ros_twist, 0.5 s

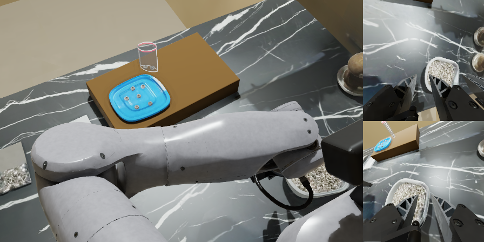R 211 -305 84, 61 24 -76, 3 -96 -28, 27. L 235 -147 107, 19 -28 -94, -6 -96 27, 27. Camera 0 216 853, 49 -26 -83, -48 -88 0

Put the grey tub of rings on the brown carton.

right_twist: {linear: {x: 0.000, y: 0.000, z: 0.000}, angular: {x: 0.00, y: 0.00, z: 0.00}}
right_gripper: {position: 0.027}
left_twist: {linear: {x: -0.046, y: -0.030, z: -0.035}, angular: {x: -0.01, y: 0.05, z: 0.15}}
left_gripper: {position: 0.027}
